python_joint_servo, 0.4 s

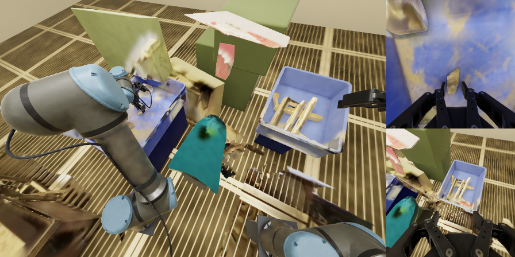R joints -73 -54 -110 -78 82 16, 376 -367 437, 49 -1 -87, -1 -100 0, 87. L joints -58 -119 -102 -48 93 57, 578 521 27, 1 3 -100, -42 -91 -3, 46. Camera 78 2 767, 47 16 -87, 17 -98 -9
right.servo_j([-1.274, -0.947, -1.928, -1.365, 1.439, 0.273])
right.gripper.move(0.087)
left.servo_j([-1.016, -2.074, -1.783, -0.836, 1.617, 0.989])
left.gripper.move(0.046)

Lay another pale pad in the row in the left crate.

left.servo_j([-1.016, -2.053, -1.770, -0.872, 1.617, 0.988])
left.gripper.move(0.073)
